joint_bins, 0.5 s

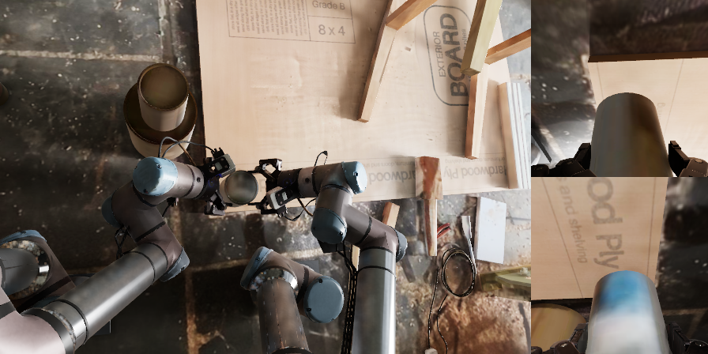R joints 62 -115 143 -98 -56 -123, 295 -140 126, 0 63 -77, -100 0 0, 81. L joints 32 -86 140 -179 -110 26, 295 -81 125, 0 -64 -77, 100 1 -1, 80. Camera 185 97 1118, 14 -27 -95, -3 -96 27

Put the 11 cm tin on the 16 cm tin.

144 123 86 164 133 147 119 142 92 99 197 120 140 117
